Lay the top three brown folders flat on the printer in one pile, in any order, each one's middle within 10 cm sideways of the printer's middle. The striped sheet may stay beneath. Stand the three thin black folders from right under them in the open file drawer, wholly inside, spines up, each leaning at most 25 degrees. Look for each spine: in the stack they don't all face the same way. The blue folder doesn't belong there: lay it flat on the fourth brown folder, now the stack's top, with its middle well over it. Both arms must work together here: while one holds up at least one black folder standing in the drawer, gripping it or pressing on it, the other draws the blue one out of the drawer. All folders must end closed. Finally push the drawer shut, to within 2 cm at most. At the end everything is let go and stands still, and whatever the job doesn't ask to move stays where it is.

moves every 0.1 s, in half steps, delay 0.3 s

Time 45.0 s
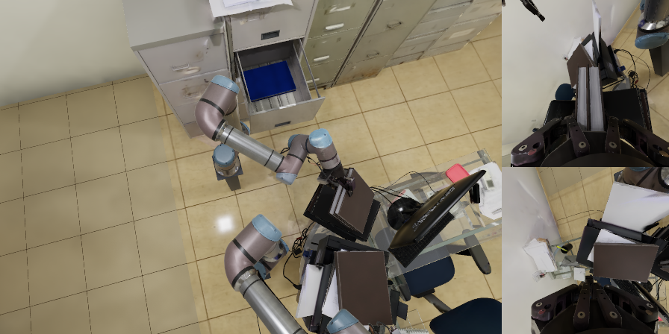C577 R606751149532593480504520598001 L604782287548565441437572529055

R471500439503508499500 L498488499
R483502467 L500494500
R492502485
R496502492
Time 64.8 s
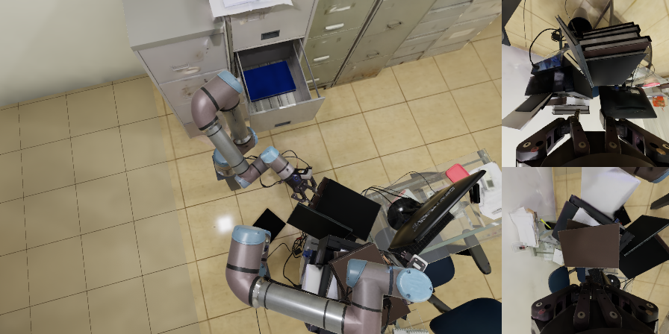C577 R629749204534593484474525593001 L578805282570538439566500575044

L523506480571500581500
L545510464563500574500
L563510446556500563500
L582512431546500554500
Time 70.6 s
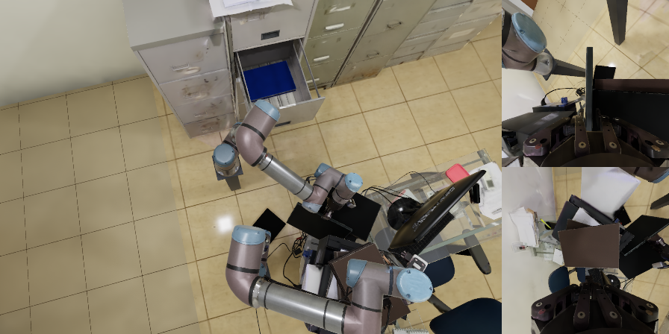C577 R629749204534593484474525593001 L597844266482589458544546577028

L497514491
L498508493
L499504496
hold
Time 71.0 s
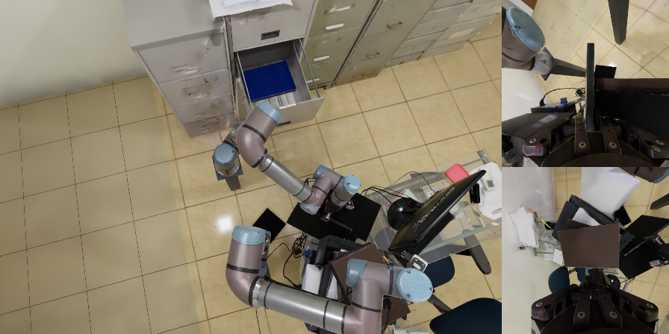C577 R629749204534593484474525593001 L596847264482589458544546577028

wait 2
L499504497498500499495
L497508495500500500495
L497506495500500500495
L499506497
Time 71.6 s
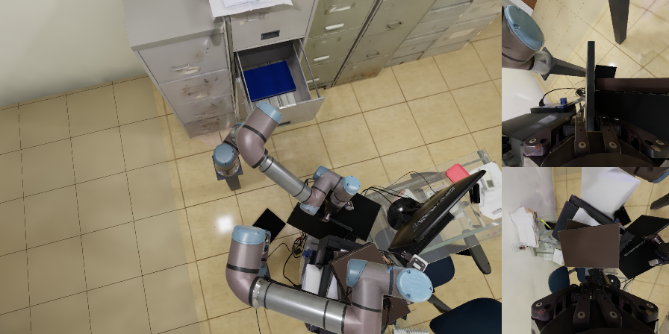C577 R629749204534593484474525593001 L596848264482589458544546577028

L499504497
hold
hold
hold
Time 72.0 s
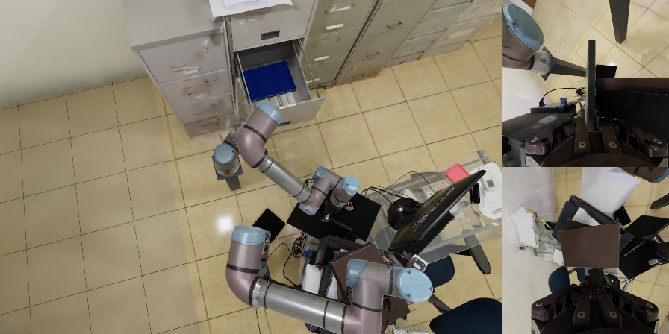C577 R629749204534593484474525593001 L596849263482589458545546577023

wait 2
L499504502
L499504502
L499504502
L499504502
L499504504
L499504504
L499504504
L499504504499500502477
L499504504499500502477
L499504504499500502477
L499504502
L499500502500500500484
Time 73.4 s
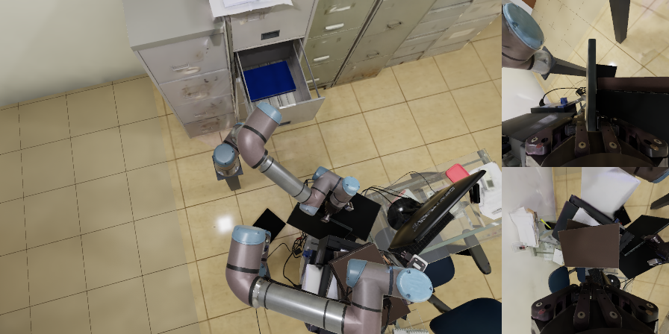C577 R629749204534593484474525593001 L596849263482589457545546577023

L499500502500500500484
L499500502500500500484
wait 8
L500490506
L503480511
L505464518
L510450522
L515428528
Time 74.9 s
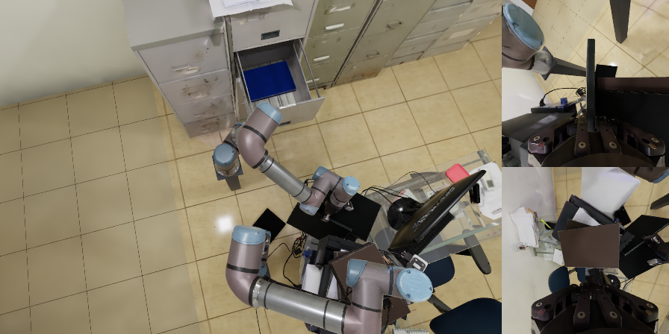C577 R629749204534593484474525593001 L596849263482588457544546577016

L517416533
L518404537
L519398539501498498490
L517388534508498496490
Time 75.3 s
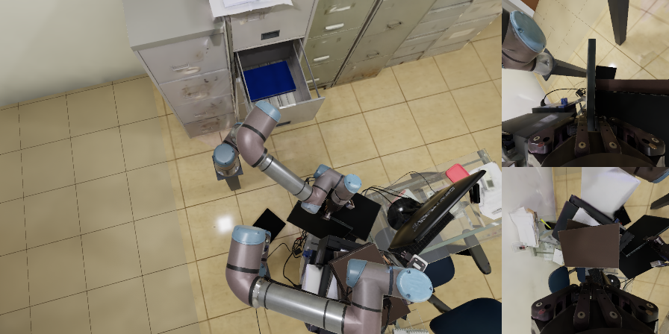C577 R629749204534593484474525593001 L596845266481589458544546577016

L515380528512498495490
L511372520519498491490
L508366515522496490490
L503360503529498486490
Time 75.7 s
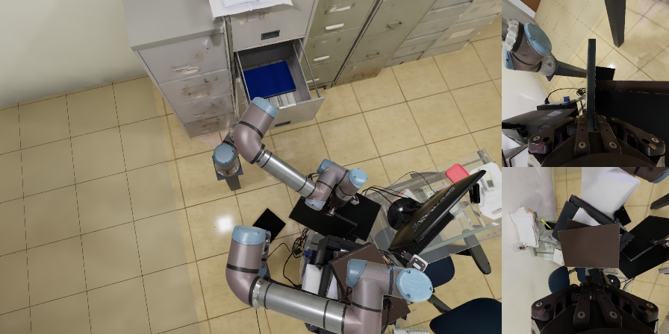C577 R629749204534593484474525593001 L598834270481589459544545578016

L499356497532498485490
L499352496539500481490
L498350493544500480490
L501358498546502479490
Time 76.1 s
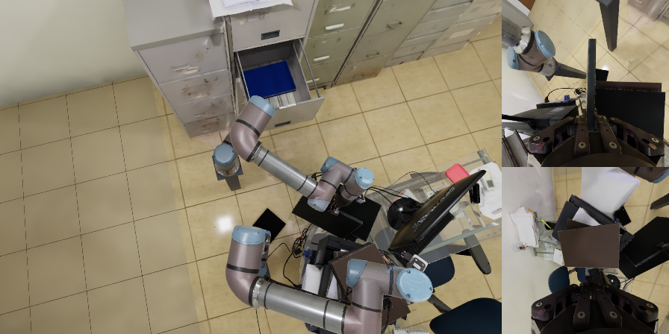C577 R629749204534593484474525593001 L599820272485593467544536582016

L504368501546502479490
L505404504534502483490
L503436503523500488490
L501462503513500493490
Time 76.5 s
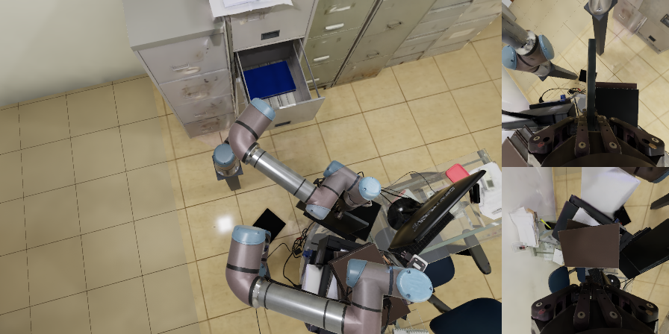C577 R629749204534593484474525593001 L599803271492598484547518587016

L502478501506500495490
L502488501
L500492500
L500494500
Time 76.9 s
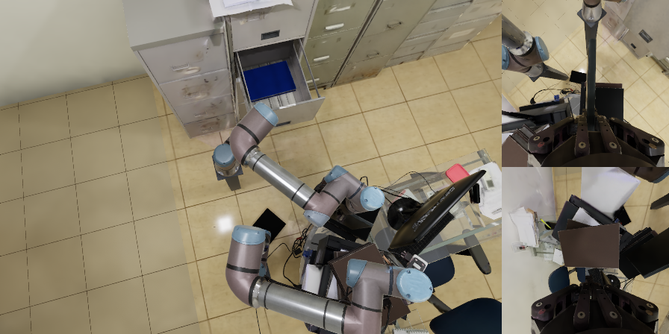C577 R629749204534593484474525593001 L600794271497600496547505588016

L500496500
hold
hold
hold
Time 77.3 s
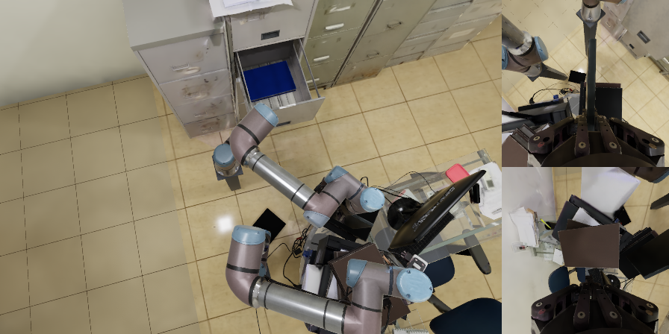C577 R629749204534593484474525593001 L600793271498600497548503588016

hold
R511518520499496502500 L494494525500496500490
R520538538499490504500 L489488549500494500490
R536570572500480508500 L478480598502488501490
R551596599498472512500 L470472639502482501490
R564626631497462516500 L462464677502478501490
R574646653496456520500 L457458702502474501490
R582660668495452522500 L452454717502474501490
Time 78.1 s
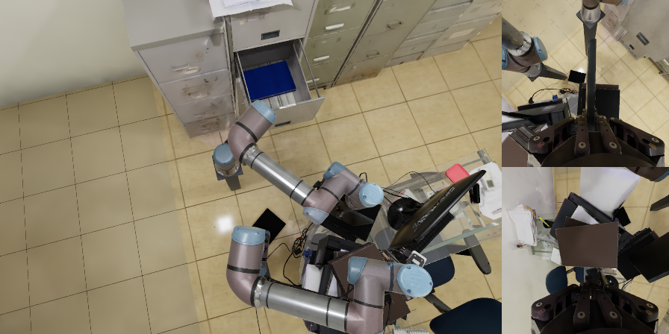C577 R631753208533593485470525592001 L599791277499600497546504589016

R586668677497450522500 L449452727502472501490
R587674680497450522500 L448452731502472501490
R588676682497450522500 L445454732502472501490
R588678684497448522500 L443456732502470501490
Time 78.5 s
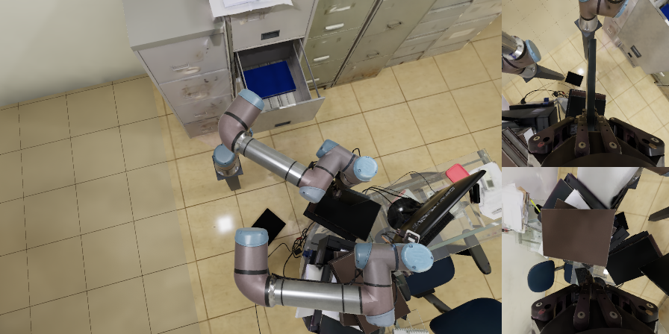C577 R640769225527596489453523585001 L594786299499600497537503593016

R588678684497448524500 L439458732504470501490
R588674682497448522500 L435462731504470501490
R589676678497450522500 L431466730504468501490
R591680652496456520500 L425472730501468503490
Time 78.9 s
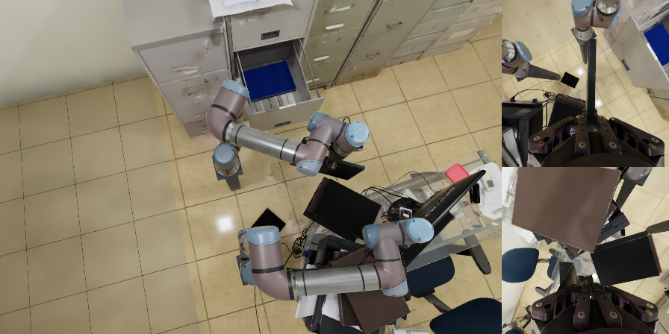C577 R651790246520598493434518573001 L588780327500600497525503597016

R592686623497462516500 L421476729501468503490
R592686576498472512500 L415480727501466503490
R589684536500480508500 L412486726502466501490
R579660508501488504500 L408490725502466501490
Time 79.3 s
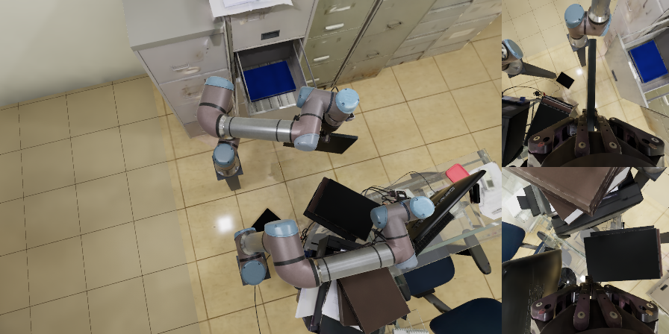C577 R662811267512599495419512557001 L580775355500600498512502599016

R568638490499494502500 L404492724502464501490
R546598485 L402496723502464501490
R528562490 L400498722502464501490
R514534494 L407502712502468501490
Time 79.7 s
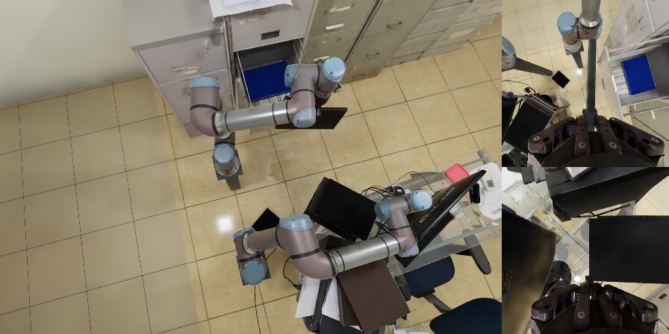C577 R672833273508600496413509549001 L570773383500600499498501600016

R508518496 L414510704501472503490
R505510497 L426518686501480503490
R503506499 L438526673502486501490
L450530650502492501490
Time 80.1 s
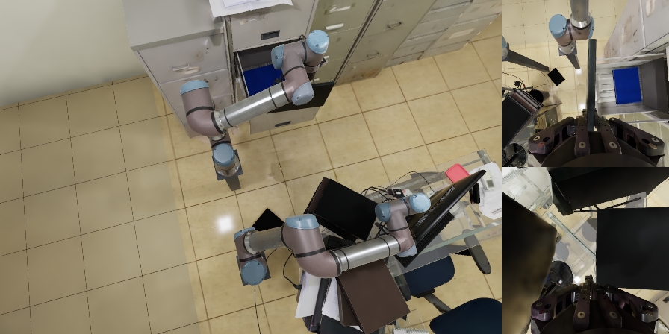C577 R677842272508600495413509549001 L559772409500600499484501599016

L460532630
L474526592
L483518562
L491512535
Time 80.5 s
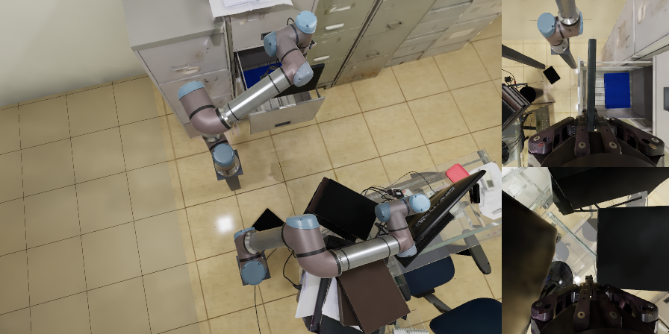C577 R677843272508600495413509549001 L551774430500600500477500597016

L496508520
L499506510
L500504506
L501504503
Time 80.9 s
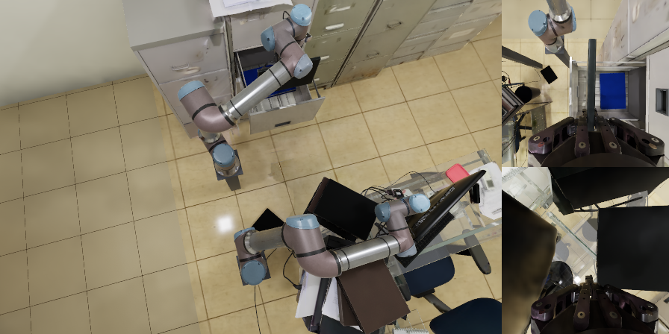C577 R677843272508600495413509549001 L548776438500600500476500597016

hold
hold
hold
hold
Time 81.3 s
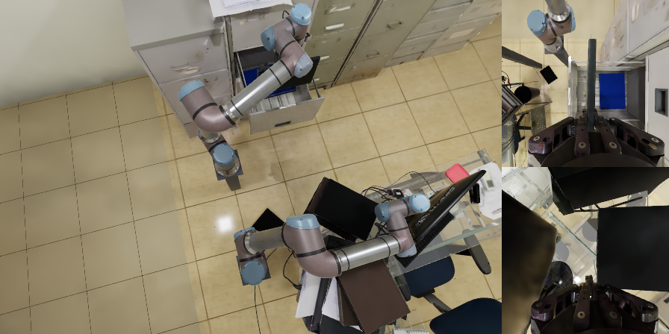C577 R677843272508600495413509549001 L548777439500600500476500597016

hold
R501522498 L501522498
R501548496 L501546498
R502572494 L499586497498500499490
R502590492 L499618496
R502576494 L497646495
R501554496 L497666495
R501534498 L497676495498500499490
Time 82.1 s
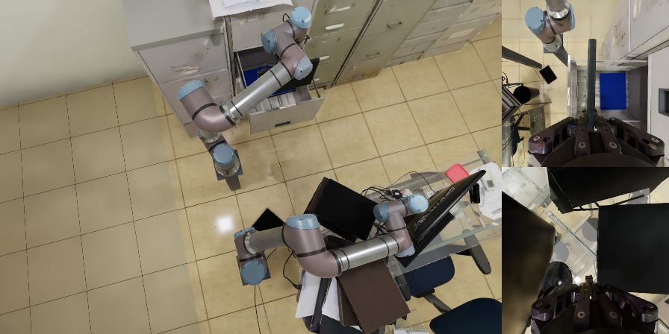C577 R677847271508600495413509549001 L549782440500600500476500597016

R501518498 L497682495
R491510503 L498682493
R482502509 L496682492496500499490
R469498513 L497676491
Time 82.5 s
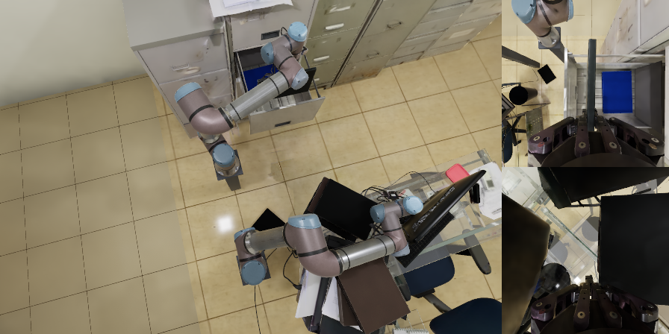C577 R677854271508600495413509549001 L549801439500600500476500597016

R457492518 L497672489494500498490
R450488518 L497666489494500500490
R444488518 L498660487494500500490
R440488519 L500644487494500500490
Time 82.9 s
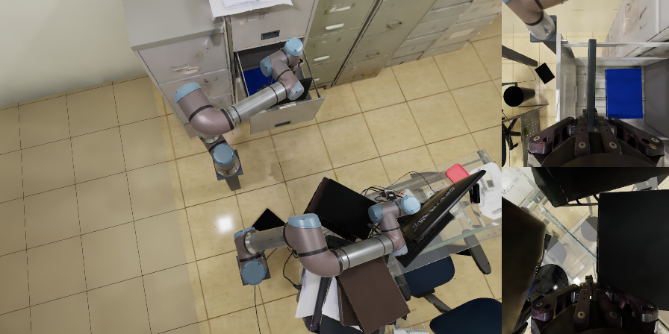C577 R675857271507600495413509549001 L549823438500600499476501597016

R438488519 L500630487
R433488519 L499604489
R431488521 L499584489
R425490521 L499556491
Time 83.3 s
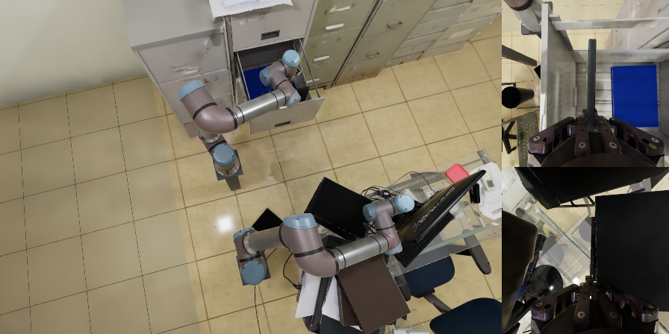C577 R669857273507600495413509549001 L549842437500600496476504597016

R422492522 L500534494
R500500500 L500500500
L500500500
R513498498
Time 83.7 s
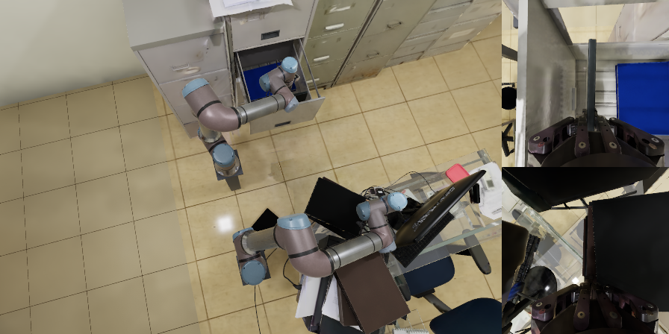C577 R663856275508600495413509549001 L549852436500600495476505597016

R523498494
R530498492
R535498490
R539498489
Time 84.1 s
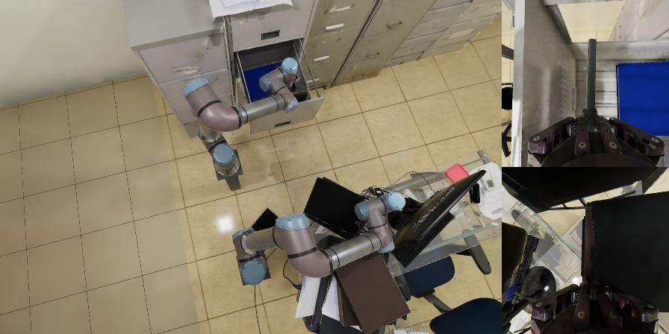C577 R662856275508600495413510549001 L549853436500600495476505597016

R548498488
R543496488
R553496485
R544494486
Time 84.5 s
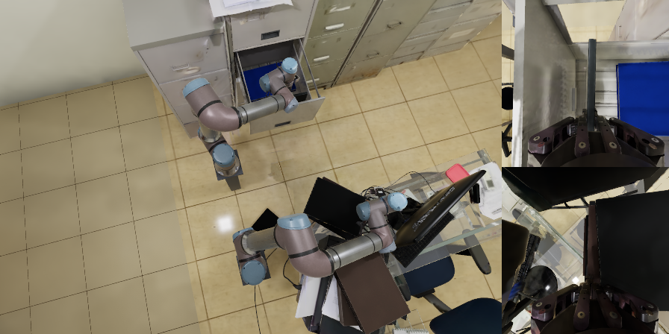C577 R663856275509600496413510548001 L549853436500600495476505597016

R541492488
R546492485
R536492490
R523490494
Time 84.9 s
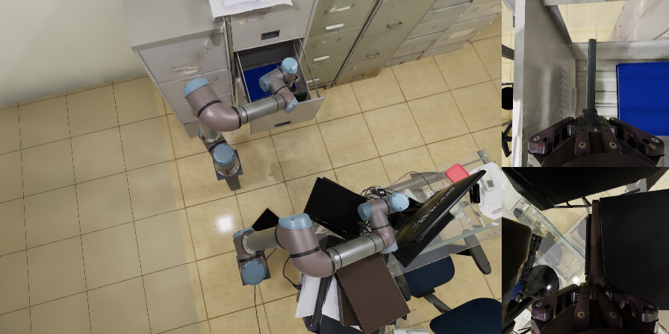C577 R666856275509600496413510548001 L549853436500600495476505597016

R514490496
R507490498
R504490499
R502490501
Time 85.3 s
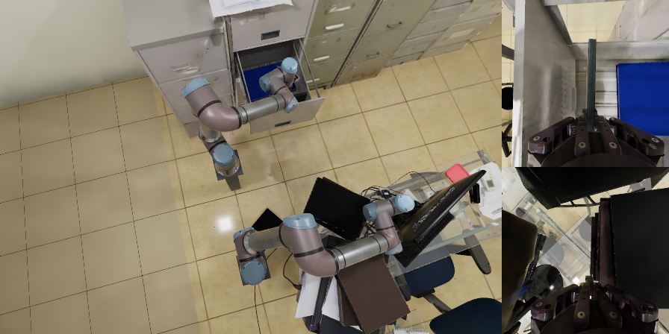C577 R670856273508600495413509549001 L549853436500600495476505597016

R488488505 L500498500
R472488508 L500494500
R459488512 L499492502
R449486516 L499488502501500498490
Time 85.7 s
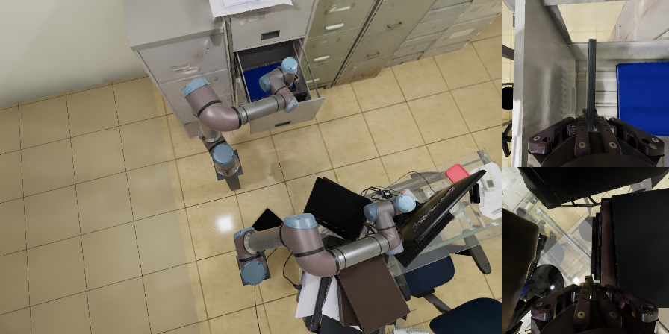C577 R671856273508600495413509549001 L549853436500600495476505597016

R450488514 L500496500
R452492512 L500502500
R455494511 L501510498
R459496512 L501518498
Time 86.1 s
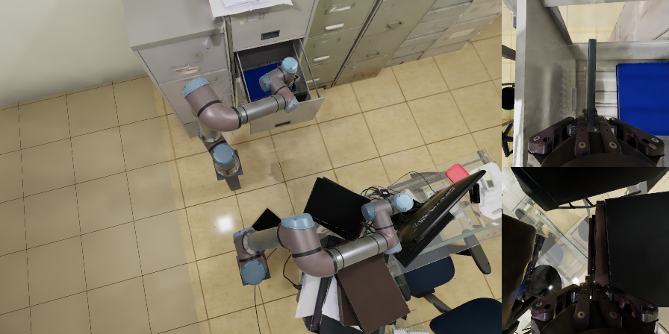C577 R667855274507600495413509549001 L549852436500600495476505597016

R459496512 L499516497
R460496513 L499512497
R461498511 L499510497
R459498512 L499506497
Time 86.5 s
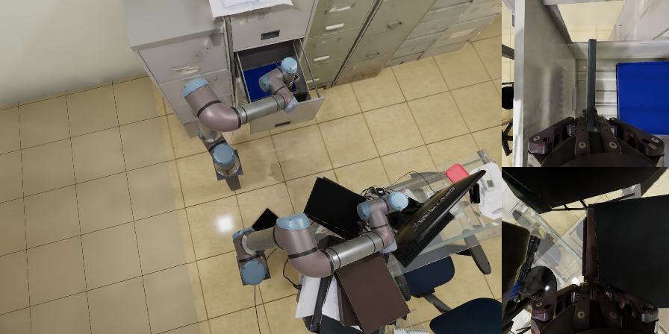C577 R662854275507600495413509549001 L549853436501600496476505597016

R459498510 L501504498
R461498511 L501504498
R461498511
R463498512
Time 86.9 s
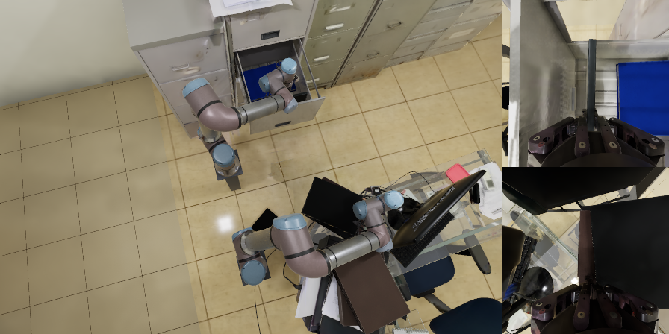C577 R657854277508600495413509549001 L549854436501600496476505597016

R477486506
R492474500
R496448499
R498426499
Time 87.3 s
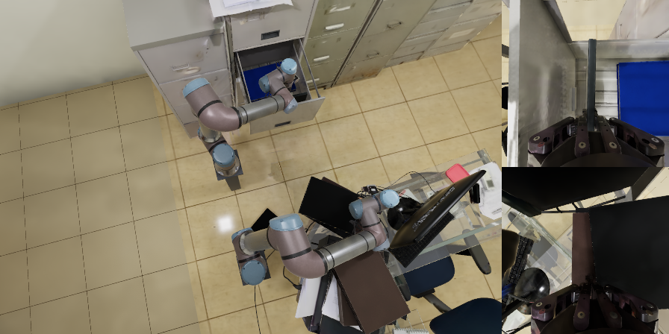C577 R653854278508600495413509549001 L549854436501600495476505597016

R497416501
R496416501
R495436503 L499500502500500500514
R495456503 L499500502500500500513
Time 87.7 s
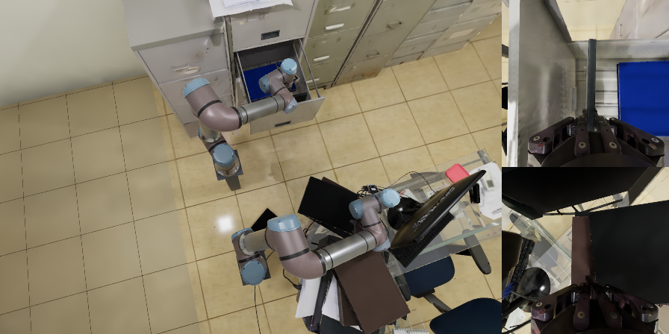C577 R652849278507600495413509549001 L549854436501600495476505597016

R497474501 L499500502500500500513
R497484501 L500500500500500500513
R497490501 L500500500500500500506
R497494501
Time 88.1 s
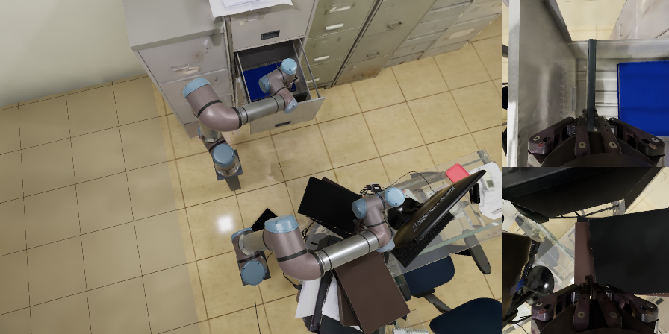C577 R652842278507600495413509549001 L549854436501600495476505597020

hold
hold
hold
hold
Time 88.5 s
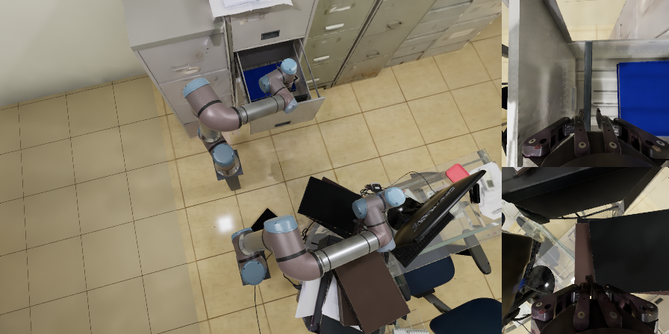C577 R652840278508600495413509549001 L549854436501600495476505597030

R500504500
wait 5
R499504525500496500500 L502504494495498490500
R497508549502494501500 L504508487491498481500
R497510583502488501500 L508514475483496466500
R496512610501484503500 L509518463477494453500
R496516622501482503500 L511510457470494455500
R494520628501482503500 L512500454466496462500
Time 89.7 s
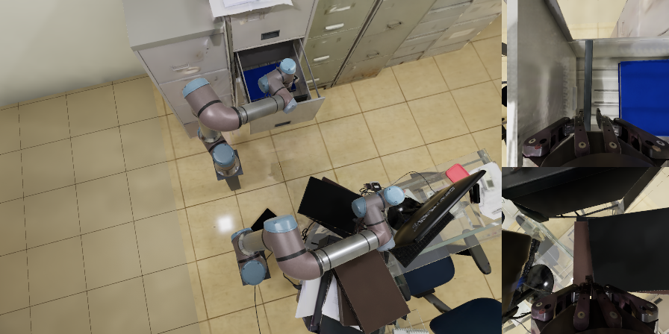C577 R651841280508600496412509548001 L550855435505600494476507597030

R494542601501486503500 L510490453465496472500
R494562574501490503500 L510484455464498481500
R495576542501494503500 L506488466473498487500
R497586522 L503490476481500492500
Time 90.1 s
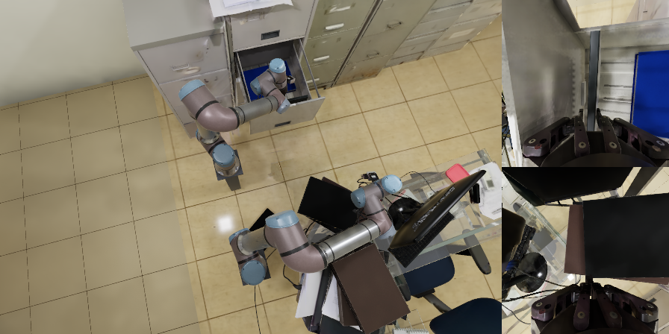C577 R651843294507600497409508541001 L551856431522596483476522595030

R497568510 L502470492489500495500
R499548504 L499450504494500498500
R494526492 L495408524502500501500
R491514481 L490370539508500502500
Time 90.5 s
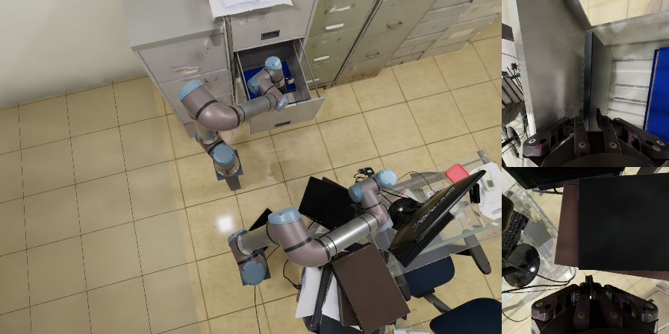C577 R650851301506600497408507539001 L552855426528592472477535591030

R488506471 L485338554514500502500
R486500464 L482318564520500504500
R485496462 L481330561520500504500
R485496460 L484350554518500503500
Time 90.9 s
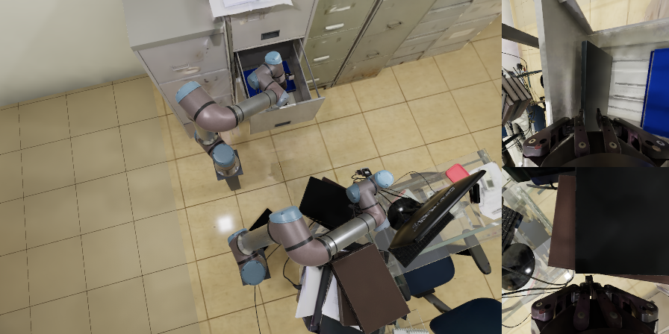C577 R650856300506600497408506538001 L552846428528591471477536591030

R487480473 L486394538513500504500
R491462489 L491432522508500502500
R483428495 L494462513
R472398496 L496480505
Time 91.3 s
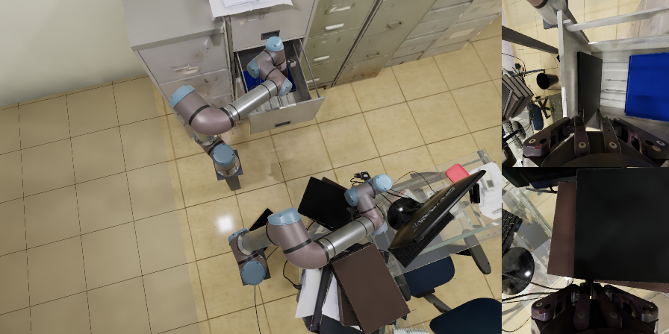C577 R648856296506600498408506538001 L550826436527594478477528593030

R468386494 L497490503
R464384493 L497494501
R473412494 L498496499
R480438496
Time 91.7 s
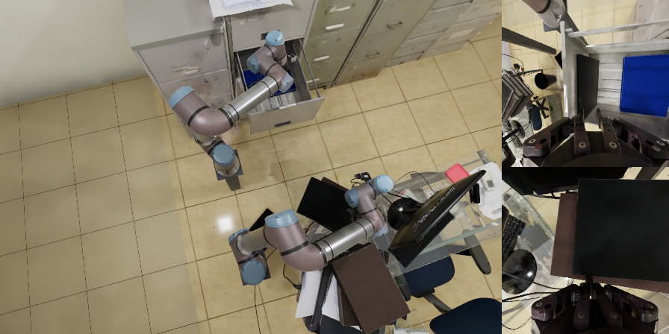C577 R646850295506600498408506538001 L549820438526595480477526594030

R489462496
R494478498
R498486499
R500490500
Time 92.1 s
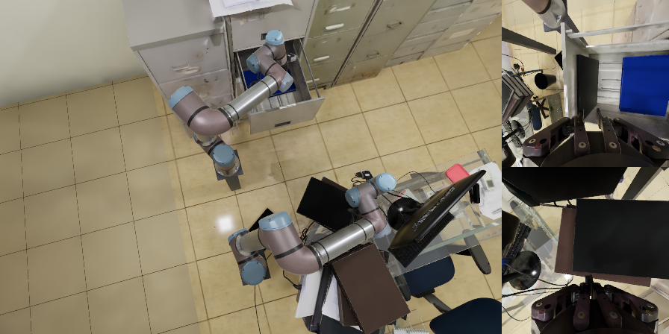C577 R642839294506600498408506538001 L549819438526595481477526594030

R500494500
R500496500
hold
hold
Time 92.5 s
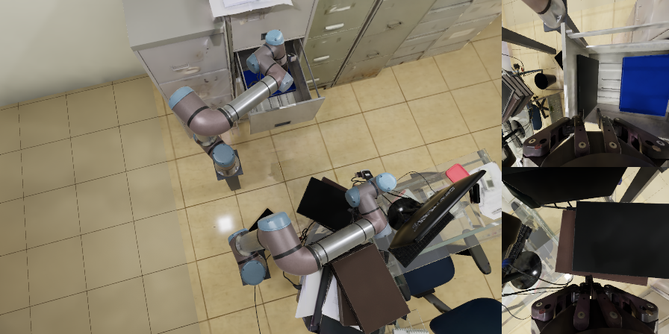C577 R642837294506600498408506538001 L549819438526595481477526594030

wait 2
R496478499501500498500 L505484483
R494456498501500496500 L510466468
R485408493502500492500 L527444425492500498500
R481366488504500489500 L542426390487498494500
R473330465503508484500 L572432347472496489507
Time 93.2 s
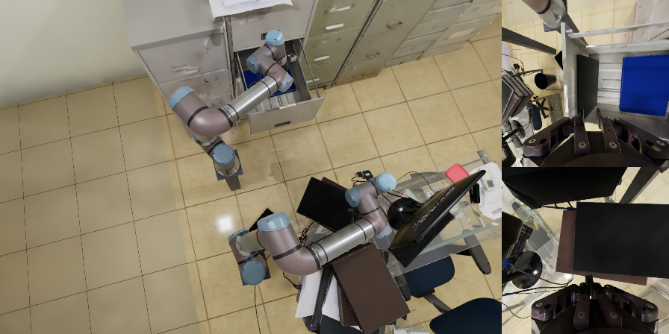C577 R642836294506600498408507538001 L549819437526595481477526594030

R470304441503514482500 L594444316457492485507
R470302399504526480500 L612460294445490481513
R472308361504536480500 L620474280436490478513
R472322326504546480500 L619482271436490478510
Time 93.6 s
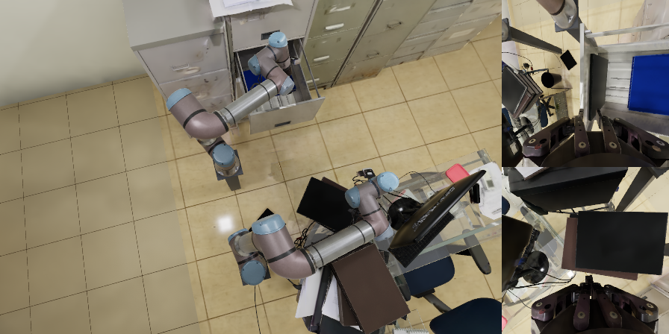C577 R640822292511599499409510539001 L554812425528593476477531592030

R475334302504554480500 L611490262436490478510
R474344287504558480500 L592500254439490481507
R474352279505562483500 L573508248443490482507
R475354275505562483500 L545518244452490487505
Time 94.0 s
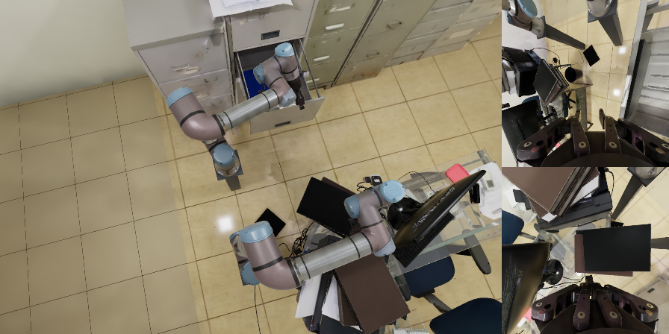C577 R637798277519598498416517551001 L569808400538581456477555580043

R476356273505562483500 L521528243457490489500
R476354273505562483500 L494538241464492493500
R476354273505562483500 L476544244470492495500
R476364287505560483500 L461550245475492499500
